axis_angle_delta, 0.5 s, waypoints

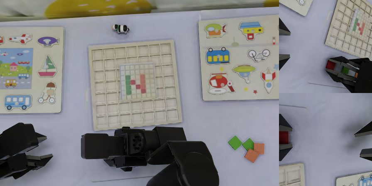R 210 71 26, 0 50 -87, 100 1 0, 24. L 219 220 71, 17 -48 -86, -94 -34 0, 35. Camera 158 5 837, 23 -1 -97, -4 -100 0

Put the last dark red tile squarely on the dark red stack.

right position: 0.1 0.0 0.1; rotation: 0.03 -0.20 -0.98 0.4; gripper: 3.5
left position: 0.0 0.0 0.0; rotation: 0.75 0.29 -0.60 0.6; gripper: 3.5
